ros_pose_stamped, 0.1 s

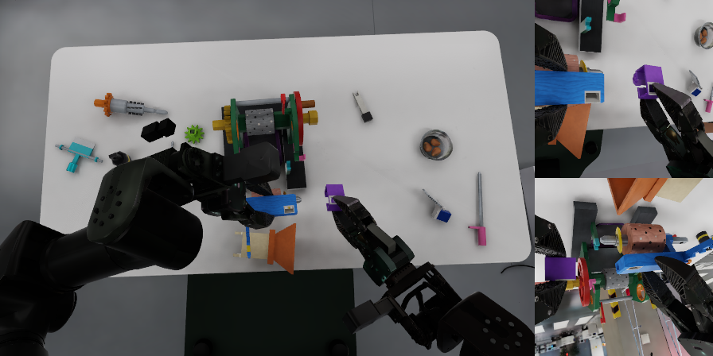R 347 -138 177, 78 51 -37, 46 -5 89, 26. L 346 -5 180, -14 -52 -84, -98 -4 19, 38. Camera 284 -8 867, 17 1 -99, -3 -100 -1
right_pose: {position: {x: 0.3474, y: -0.1385, z: 0.1770}, orientation: {x: 0.495, y: 0.663, z: 0.529, w: 0.190}}
right_gripper: {position: 0.0258}
left_pose: {position: {x: 0.3455, y: -0.0054, z: 0.1805}, orientation: {x: 0.711, y: -0.646, z: 0.128, w: 0.247}}
left_gripper: {position: 0.0378}

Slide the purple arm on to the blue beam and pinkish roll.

right_pose: {position: {x: 0.3412, y: -0.1226, z: 0.1782}, orientation: {x: 0.461, y: 0.662, z: 0.548, w: 0.222}}
right_gripper: {position: 0.0127}
left_pose: {position: {x: 0.3455, y: -0.0054, z: 0.1805}, orientation: {x: 0.711, y: -0.646, z: 0.129, w: 0.247}}
left_gripper: {position: 0.0246}
